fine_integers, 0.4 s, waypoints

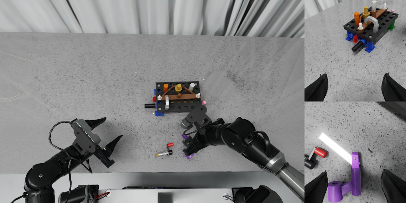R 203 -88 63, 17 32 -93, 66 -74 -13, 64. L 203 182 145, 67 -60 -44, -70 -71 -11, 67. Camera 61 52 740, 37 0 -93, 2 -100 0
20338,-8807,6321,-26964,-9875,-4014,6395,20308,18183,14540,22100,-10016,14478,6736

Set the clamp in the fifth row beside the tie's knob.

20331,-8811,6311,-26958,-9876,-4027,6284,21231,17607,15978,21472,-8961,14824,6780
